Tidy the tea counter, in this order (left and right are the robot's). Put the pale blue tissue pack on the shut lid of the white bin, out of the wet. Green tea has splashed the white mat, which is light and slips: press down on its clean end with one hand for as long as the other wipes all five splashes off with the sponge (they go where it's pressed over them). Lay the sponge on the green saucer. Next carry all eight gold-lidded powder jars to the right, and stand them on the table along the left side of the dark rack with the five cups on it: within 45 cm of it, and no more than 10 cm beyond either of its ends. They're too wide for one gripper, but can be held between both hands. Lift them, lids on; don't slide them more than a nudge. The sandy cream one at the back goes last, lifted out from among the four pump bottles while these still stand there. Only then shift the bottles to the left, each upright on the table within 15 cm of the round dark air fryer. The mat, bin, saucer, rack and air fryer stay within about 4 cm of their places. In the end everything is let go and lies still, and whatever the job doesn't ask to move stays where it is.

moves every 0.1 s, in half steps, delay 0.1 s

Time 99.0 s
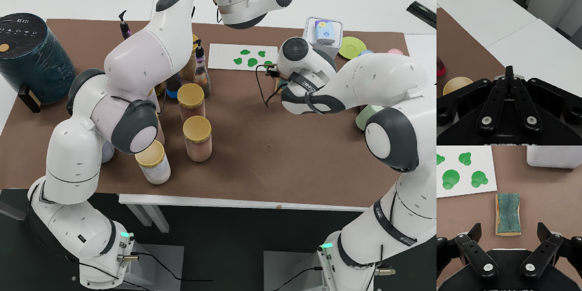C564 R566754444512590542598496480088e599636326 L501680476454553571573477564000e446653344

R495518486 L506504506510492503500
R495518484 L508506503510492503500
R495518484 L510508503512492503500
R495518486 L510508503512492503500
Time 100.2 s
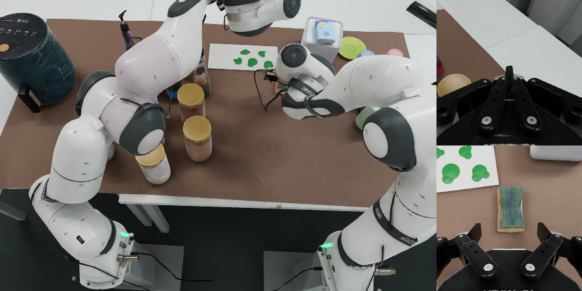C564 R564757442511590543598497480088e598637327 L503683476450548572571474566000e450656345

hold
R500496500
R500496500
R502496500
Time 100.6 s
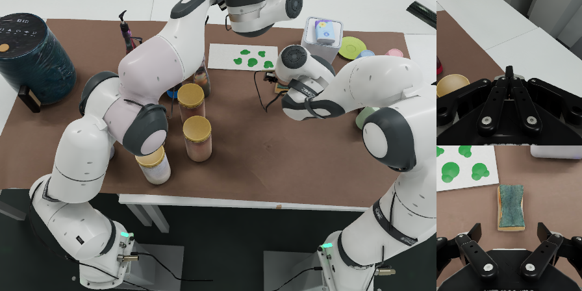C564 R564758442511590543598498480088e598637327 L503683477450547572570474566000e451658345

R502496500
R502496500
R502496500
R500496500
R500496500
R502508506
R505522514
R505536520
R506548524502502500500
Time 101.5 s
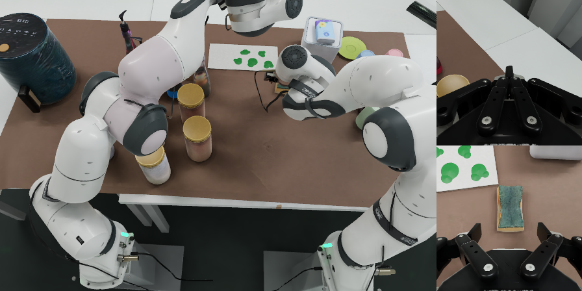C564 R565758442511590543598498480088e598637327 L503682477449547572570474566000e451658345

R502554526
R500552528
R496542528
R494534529
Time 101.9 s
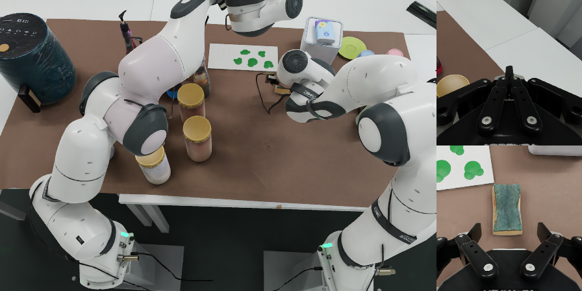C564 R567763443511589544598498479088e597639330 L503682477449547572570474566000e451658345

R492530527
R494530527
R494530527
R494530525
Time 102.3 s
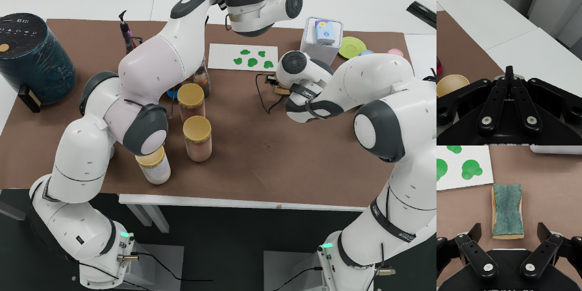C564 R567766445511589543598498479088e596640333 L503682477449547572570474566000e451658345

R494524523
R494520521
R493516519
R493514517
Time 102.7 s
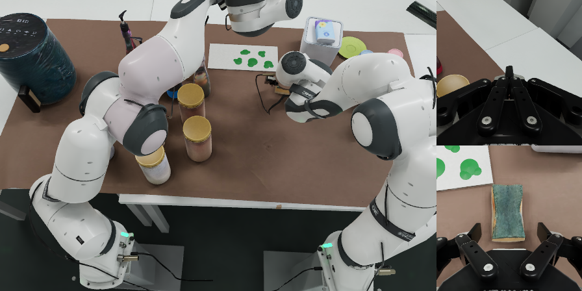C564 R567767445511589543598498479088e596641334 L503682477449547572570474566000e451658345

R493514517
R493514515
R495512510500500500460
R498508506500500500460
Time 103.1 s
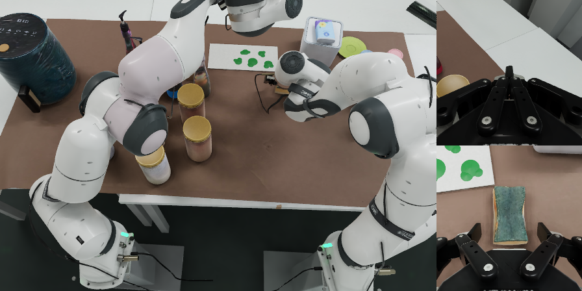C564 R566769447512589544598498479087e595642335 L503682477449547572570474566000e451658345

R500502502500500500460
R502496500500500500460
R502494498500500500466
R502496496498500500476
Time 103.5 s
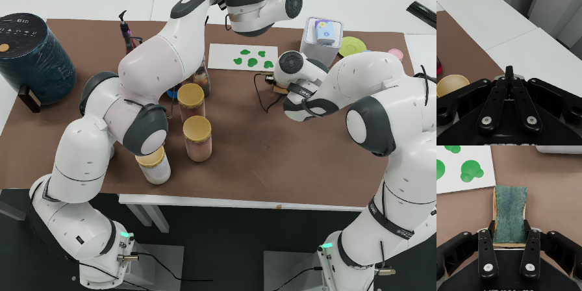C564 R566770448511589544598498479046e594643337 L503683477449547572570474566000e451658345

R502496496498500500476
R502496496498500500476
R502496496
R502496496
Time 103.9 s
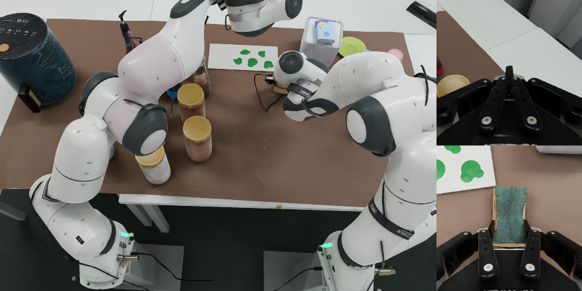C564 R566770448511589544598498479046e594643337 L503682477449547572570474566000e451657345

R502496496
R502496496
R502496496
R502496496
R502496496
R504496496
R502498496
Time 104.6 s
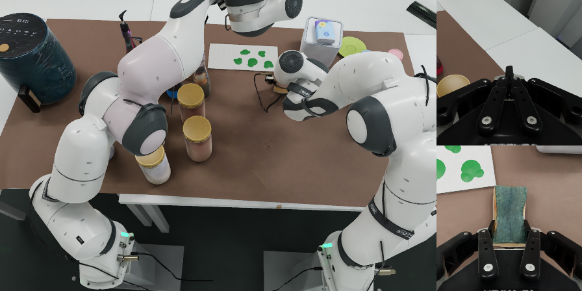C564 R566769448511590543598498479046e595643337 L503683477449548572570474566000e451657345

R502500496
R502502496
R502502496
R502502496
R500502496
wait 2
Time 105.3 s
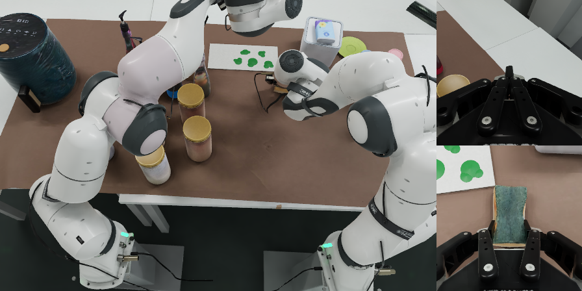C564 R566769448512590543598497479046e595643336 L503683477449548572570474566000e450657345

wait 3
R500480500 L494522506
R500462500 L489542511
R507454510 L483568517
R515454517500496500490 L478584522502496498500
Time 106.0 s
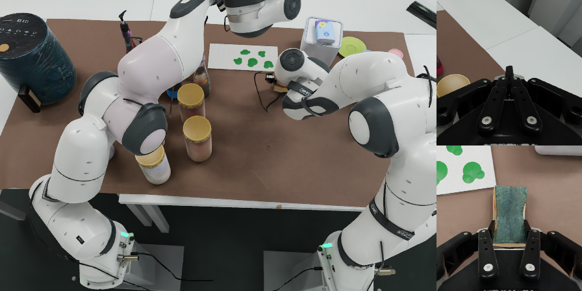C564 R566767448511590543598498479046e596642335 L502686477450548572571475566000e450657346

R518462521 L478584522504494498500
R522480532500488498490 L480586522506494498500
R523496542500482498490 L484588521508496497500
R522504551500478498490 L486586523508496499500
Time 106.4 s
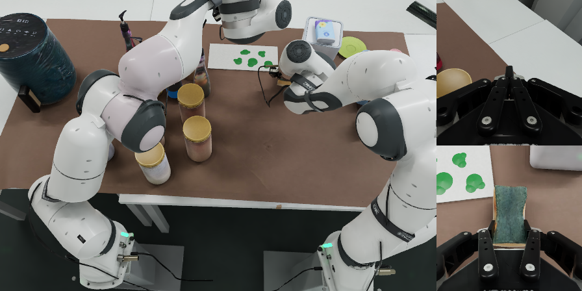C564 R569761450510590543598498483046e598640333 L499698479449550570570476568000e449658347

R512506553500472500490 L486588523510496499500
R502508554500468502490 L488588523510496501500
R494512551500468502490 L490584521512496501500
R490512549500468504490 L491586519512496503500
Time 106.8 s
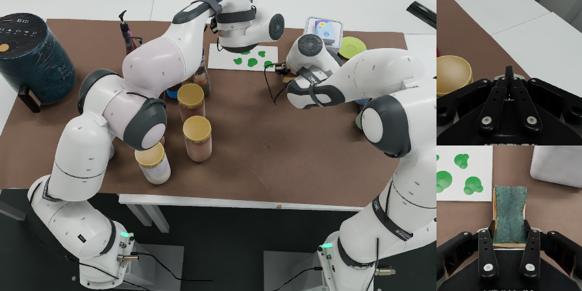C564 R572759453505591542600496497046e601640334 L497713480449552569569476569000e449659349

R485514547500466504490 L495586516512498503500
R485512547500466504490 L495584516512498503500
R485512547502466502490 L497586512512500501500
R485512545502466502490 L499586510512500501500
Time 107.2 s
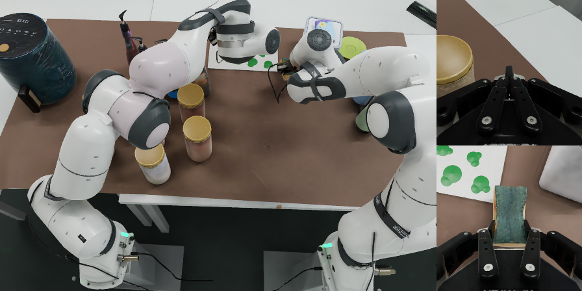C564 R572759456497591541599497515046e604641336 L496727480448551568568477570000e450662351

R483512545500468504490 L501584510512500501500
R479512548500466504490 L503584510512500503500
R478512550500464504490 L505586510512500503500
R479514546498470504490 L505570512512500503500
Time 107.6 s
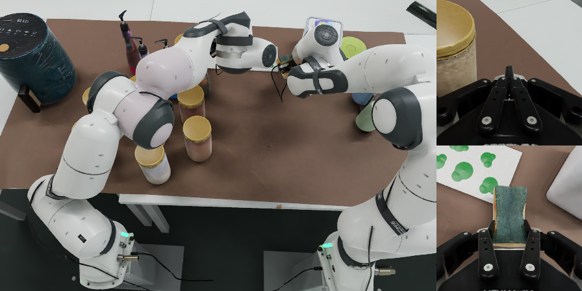C564 R570758459490591539594497533046e608642339 L495741479448552568568477570000e452665352

R472520550496468504490 L509572511512500503500
R464522555496464504490 L511572511514500503500
R468522551498474504490 L511550513514500503500
R464524551498480504490 L511550515514502503500
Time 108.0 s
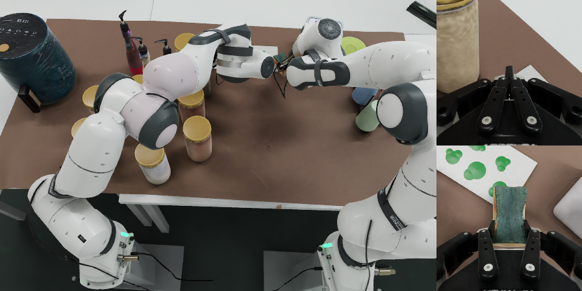C564 R567758462483592536587497550046e611645342 L495753478447552567567477570000e454670354

R465526547498486504490 L513544517514502503500
R469524542496488504490 L513534519514502501500
R479522536498494504490 L512532521514502503500
R488518531 L512528523514502503500
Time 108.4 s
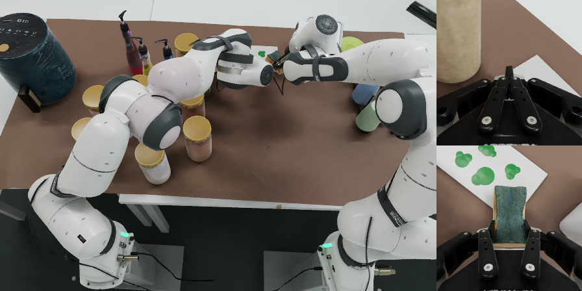C564 R563759465480592534582497557046e612648346 L495761477447552567567477570000e456673355

R494518527 L512520523514502503500
R494516525 L514518525516502501500
R496516522 L514514525516502501500
R496516522 L514508525516500503500
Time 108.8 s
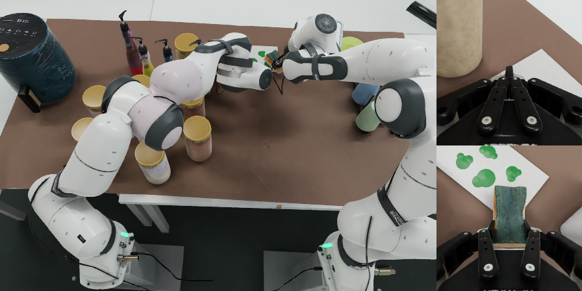C564 R562760466479592534582498558046e613649347 L495766476448552567567477570000e456675356

R496516520 L512510525514500503500
R495512516 L514510527514502503500
R497508510 L512512527514502503500
R498502504 L514514525514502503500
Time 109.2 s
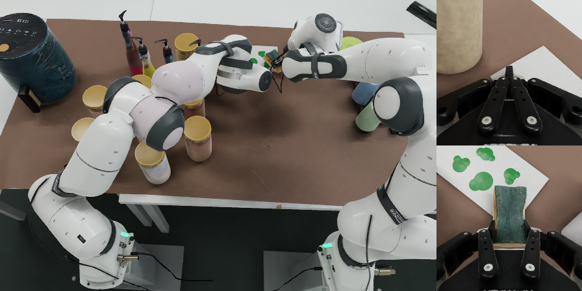C564 R562762468478592533582499557046e613651349 L495767476448552567568477570000e457676356

L512514525514500501500
R502494496 L512514525514500501500
R502496496 L512514523514500501500
R504496496 L512514523514500501500
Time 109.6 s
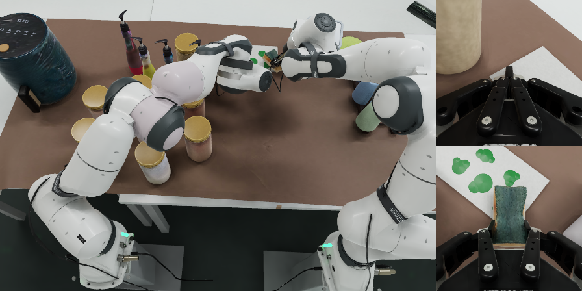C564 R561762469477591533582500557046e613652350 L495767477447552567567477570000e457676356

R504496496 L512514523512502503500
R504496496 L512514523512502503500
R504496496 L511514519510502501500
R504496496 L509514513508500501500
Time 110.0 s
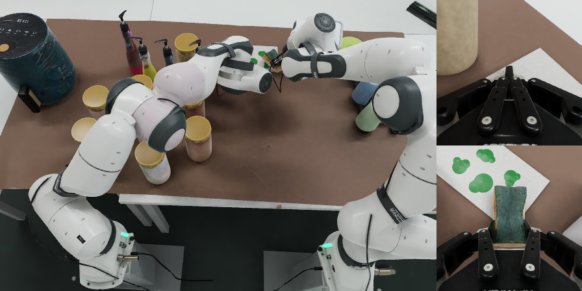C564 R561762469477591533582499558046e613652350 L496767478447549569568475569000e458678356

R504496496 L507516508
R504498496 L504516506
R504498496 L504516504
R504500496 L502516502
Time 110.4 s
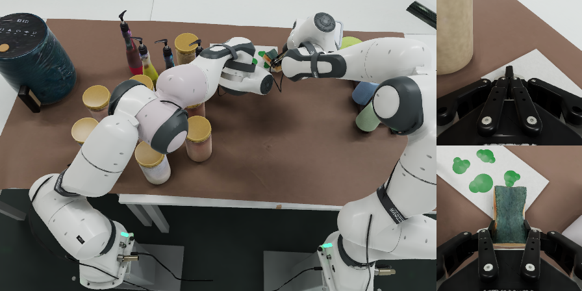C564 R561761469477592533582499558046e613652350 L497767479447547571568474568000e459679356

R502502496 L502516500
R502502494 L500516498
R502502496 L500516498
L500516498
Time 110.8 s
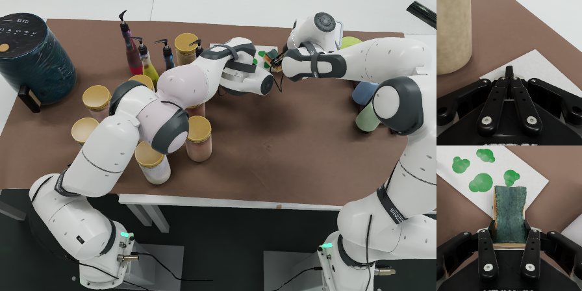C564 R562762469478592533582499558046e613651350 L497767480447546571568474568000e459680357

L500516498
L500516498
L500516498
L500516498
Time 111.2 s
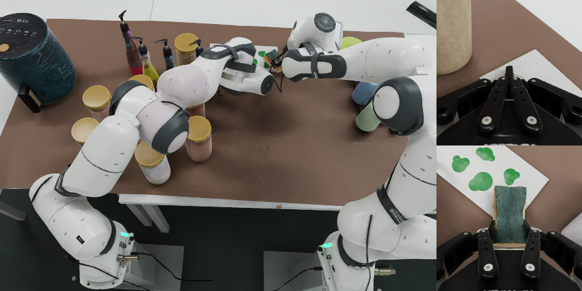C564 R562762468478592533582499557046e613651350 L497767480447546571568474568000e459680357

L500516498
R500510500 L500518498
R500520500 L500520498
R498530500 L500522498
R496536504 L500524498
R494540506 L500524498
R493546509 L500524498
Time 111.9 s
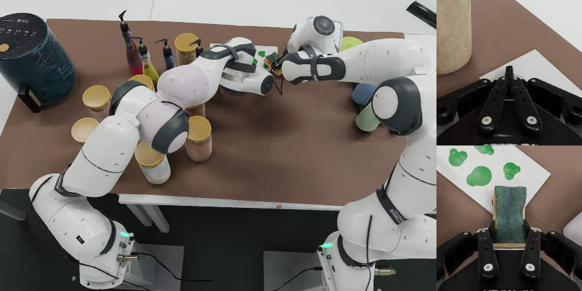C564 R563764467479592533582498557046e613651350 L497767480447546571568473568000e459680357

R491546513 L500524496
R491546513 L500524496
R491536515 L500524496
R491530513 L500524496
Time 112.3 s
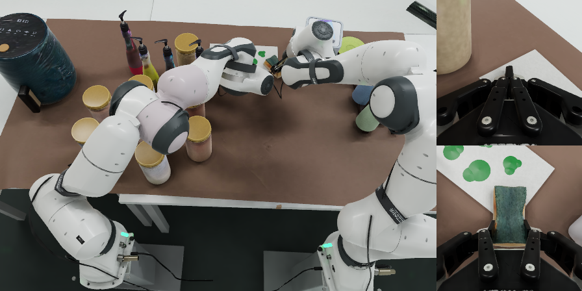C564 R563768467480592533582498557046e612653351 L497767480447546571568473568000e459680357

R491528511 L500524496
R491526511 L500524496
R483526513498492504490 L500524496
R477524516498486504490 L500524496
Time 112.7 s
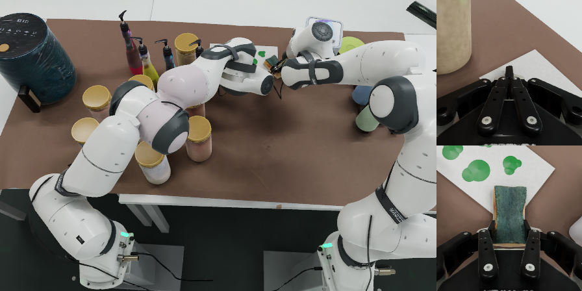C564 R563769467479592534582497557046e612653352 L497767480447546571568473568000e459680357

R465520521498474504490 L500524496
R458518523498466504490 L500524496
R454518524496460504490 L500524496
R452518524494460502490 L500524496
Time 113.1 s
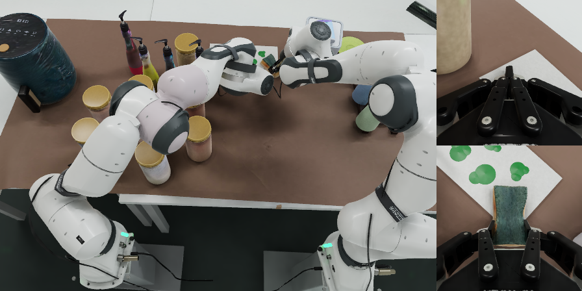C564 R559769469476591533576496565046e613655354 L497767480447546571568473568000e459680357

R452518524494458502490 L500524496
R446518524496458504490 L500524496
R444520524496456506490 L500524496
R448520524494458506490 L500524496
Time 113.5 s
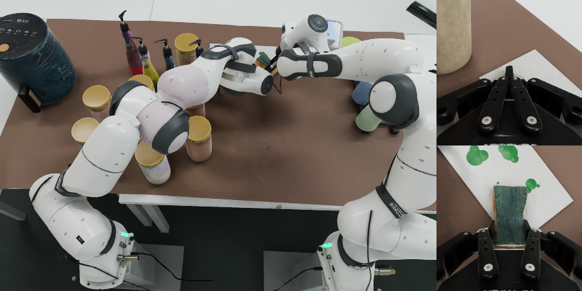C564 R554769471472592528563496578046e615660357 L497767480447546571568473568000e459680357

R449520522494458506490 L500524496
R449520522494458506490 L500524496
R449520520494458506490 L500524496
R447520520494460506490 L500524496
